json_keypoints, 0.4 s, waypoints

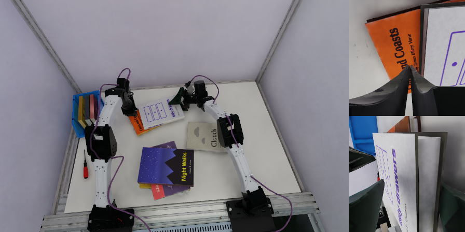R 580 -8 42, 32 88 -36, 9 -40 -91, 68. L 519 210 65, 34 -11 -94, 19 -97 18, 0. Camera -101 14 976, 54 -2 -84, -7 -100 -2
{"right": {"points": [542.2, -113.5, 84.4, 576.5, 9.6, 81.7, 584.4, -25.8, 1.6]}, "left": {"points": [478.3, 223.3, 177.2, 520.6, 200.5, 66.7, 516.8, 219.9, 63.1]}}

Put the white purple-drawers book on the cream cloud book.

{"right": {"points": [537.2, -114.5, 83.6, 574.5, 7.1, 82.0, 582.9, -25.9, 4.5]}, "left": {"points": [472.5, 245.5, 184.2, 517.7, 222.3, 75.1, 514.1, 241.6, 71.3]}}
